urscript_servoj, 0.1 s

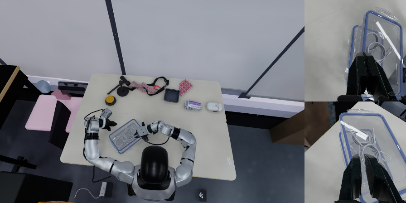R joints -84 -29 60 0 44 27 49, 225 124 175, -26 79 -56, 87 44 23, 8. L joints -71 88 -49 26 -48 53 -84, 291 257 184, 28 -65 -71, -60 -70 40, 0. Camera -98 10 1175, 49 3 -87, 6 -100 1
servoj([-1.4724, -0.5148, 1.0388, -0.0061, 0.7628, 0.4692, 0.8600]) # right
rq_move(231) # right
servoj([-1.2333, 1.5300, -0.8577, 0.4562, -0.8300, 0.9209, -1.4596]) # left
rq_move(255) # left

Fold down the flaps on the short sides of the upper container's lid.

servoj([-1.5234, -0.4753, 1.0349, 0.2019, 0.7929, 0.4978, 0.9582]) # right
rq_move(255) # right
servoj([-1.2314, 1.5427, -0.8527, 0.4562, -0.8280, 0.9255, -1.4298]) # left
